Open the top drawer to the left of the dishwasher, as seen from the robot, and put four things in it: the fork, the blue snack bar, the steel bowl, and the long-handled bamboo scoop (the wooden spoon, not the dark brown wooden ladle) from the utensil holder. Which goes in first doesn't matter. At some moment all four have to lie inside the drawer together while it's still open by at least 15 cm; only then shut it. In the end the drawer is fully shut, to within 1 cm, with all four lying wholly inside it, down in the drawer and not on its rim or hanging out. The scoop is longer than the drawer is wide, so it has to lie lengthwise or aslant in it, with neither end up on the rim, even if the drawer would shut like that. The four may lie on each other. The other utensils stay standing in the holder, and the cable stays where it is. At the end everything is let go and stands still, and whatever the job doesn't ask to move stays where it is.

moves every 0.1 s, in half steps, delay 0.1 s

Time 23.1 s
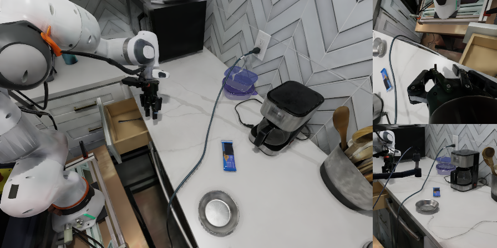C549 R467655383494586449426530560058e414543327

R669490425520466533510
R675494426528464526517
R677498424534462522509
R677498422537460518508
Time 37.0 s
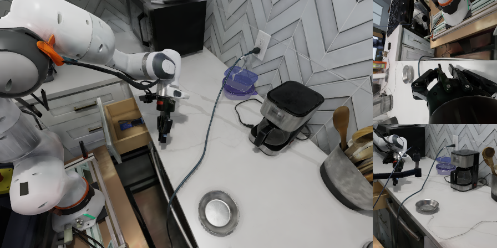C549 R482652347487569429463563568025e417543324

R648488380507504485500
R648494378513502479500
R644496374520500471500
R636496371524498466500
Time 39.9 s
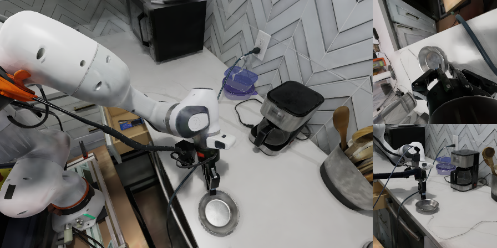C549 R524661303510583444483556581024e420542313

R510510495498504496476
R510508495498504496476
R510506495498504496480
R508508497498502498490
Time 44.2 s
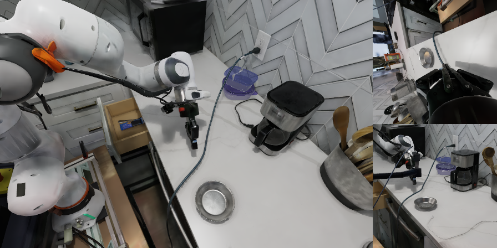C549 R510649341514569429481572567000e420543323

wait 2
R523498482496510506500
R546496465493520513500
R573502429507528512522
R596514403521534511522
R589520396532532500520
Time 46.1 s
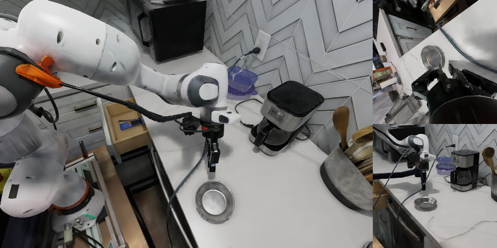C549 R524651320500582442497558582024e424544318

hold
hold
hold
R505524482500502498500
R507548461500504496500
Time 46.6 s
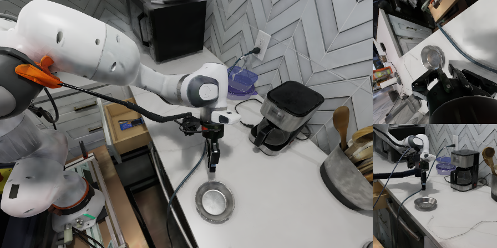C549 R524651320500582443497557582024e424544317

R509562451
R508568445
R509558457
R510548467
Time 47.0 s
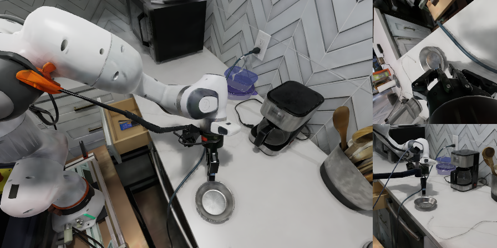C549 R524659313500583444499556583024e426544317

R511530481
R513516489
R514508493496500498476
R514506493496500498476
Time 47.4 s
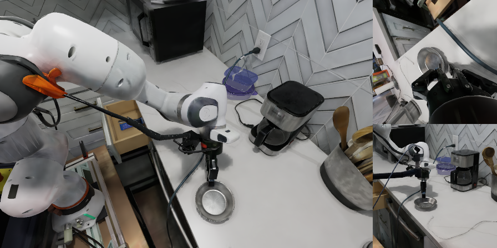C549 R524662312499583444499556583020e427545317

R514506493496500498480
R514506493496498498489
R510508495
R508508497
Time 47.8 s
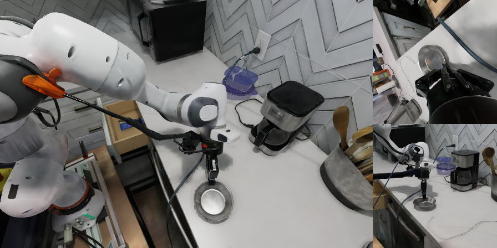C549 R525662311500582443499557582003e427545316

R508510497
R506510500
R504510502
R504510504
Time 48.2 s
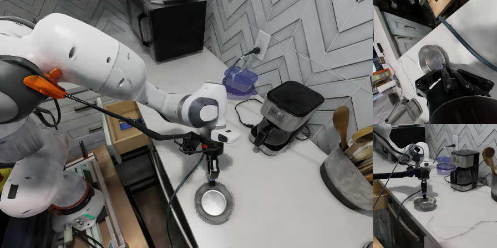C549 R525662311501581442499558581003e427545316

R504510504
R504510504
R502510504
R502508504
R502508504
R502508504
R502508504
R502508504
R502508504
R499500514498500502498
R494492524496500502498
R485478543492498505498
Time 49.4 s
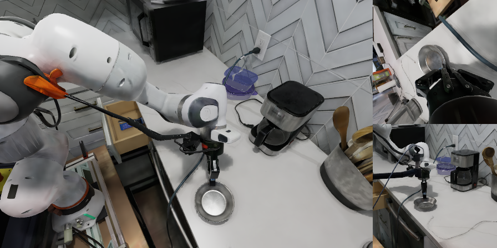C549 R525662311501581442499558581003e427545317

R476466558488496505498
R458442587482494507498
R445420610478492507498
R431412631476492508498
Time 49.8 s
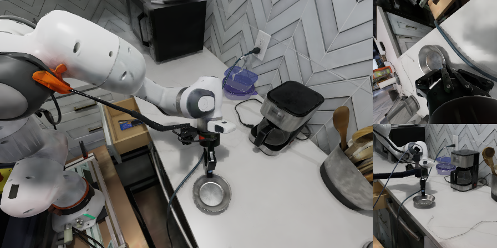C549 R522659322502578437495563578003e427545320

R419414642478492505498
R404428651484492503498
R394444657488492501498
R386462658494492498498
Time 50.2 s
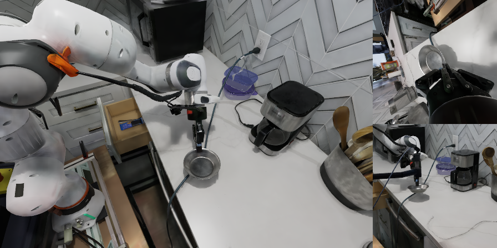C549 R511651345507573431490569572003e424545325

R382474658496494494498
R382484658500494494498
R382490658501494492498
R382494658503494492498
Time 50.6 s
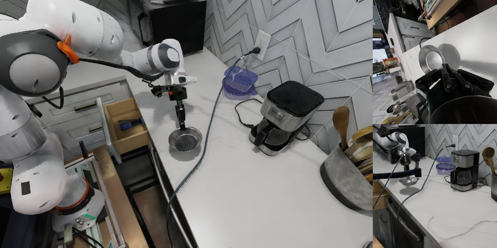C549 R494650371515573433489568572003e421546331

R382494656503494492498
R378494654503494492498
R374494651503494492498
R365498643503496490498
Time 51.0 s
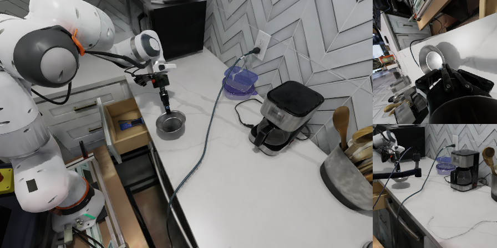C549 R478652395525575438489565575003e420548338

R357500638503498490498
R344502621501500490498
R335504607501502488498
R321510580501506486498
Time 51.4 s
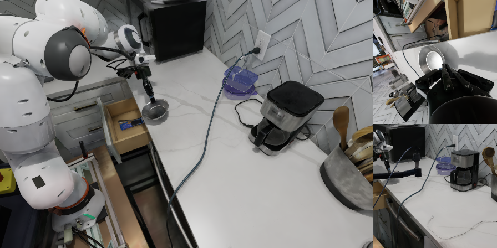C549 R456655416531576443491562578003e419553347

R309514557501510486498
R313534526501510490498
R322550506502510494498
R369580489500502506498
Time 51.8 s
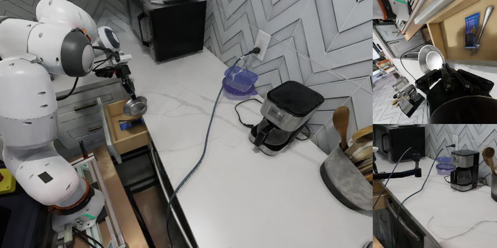C549 R428662424535576446497559581003e416557355

R412606480501494516498
R458624477502488526498
R486628475502484530498
R506624476502480530498
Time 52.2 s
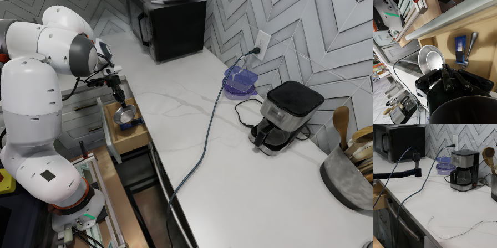C549 R417681423530581449489556582003e417560359

R521618479504476530498
R525606482504474526498
R523594482503474522498
R515570485501480514498
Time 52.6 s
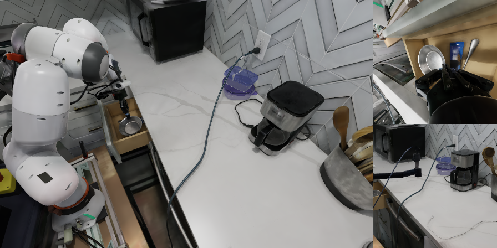C549 R420700422522586455474550583003e422565362

R509550489499486508498
R505522492498490504498
R504504496498490500498e482494503
R506492498498492500498e480488499
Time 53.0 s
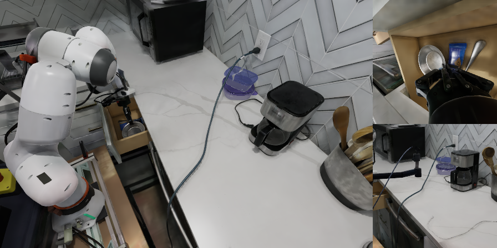C549 R420707421519588456469548582003e425568363

R508488495498492498498
R506484496498492498498
R504484496498492498498
R504484496498494498498
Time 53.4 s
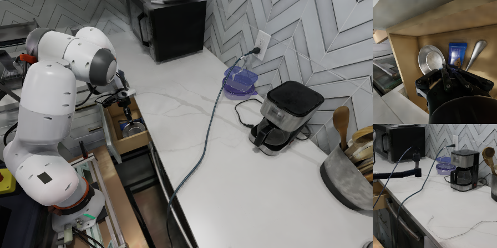C549 R420708421521587456468548581003e424568364

R502484496
R500486494
R499492492
R499496490
